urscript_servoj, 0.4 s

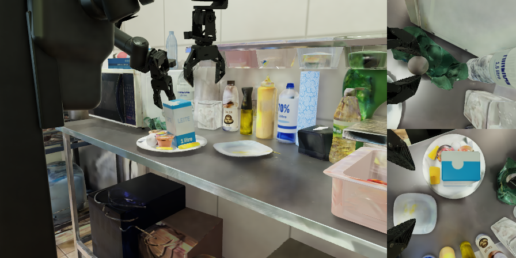R joints -118 -49 104 -121 -101 75 -3, 392 -155 233, 17 12 -98, 93 -34 12, 95. L joints -102 40 -121 -117 154 -18 73, 467 162 120, 33 21 -92, 40 -92 -7, 42. Camera -396 -883 327, 69 69 -22, 71 -71 0
servoj([-2.0551, -0.8476, 1.8083, -2.1062, -1.7598, 1.3060, -0.0453]) # right
rq_move(0) # right
servoj([-1.7726, 0.7051, -2.1176, -2.0460, 2.6953, -0.3105, 1.2694]) # left
rq_move(141) # left

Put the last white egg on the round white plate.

servoj([-1.6870, 0.7187, -1.9672, -2.0602, 2.9204, -0.4472, 1.2399]) # left
rq_move(170) # left
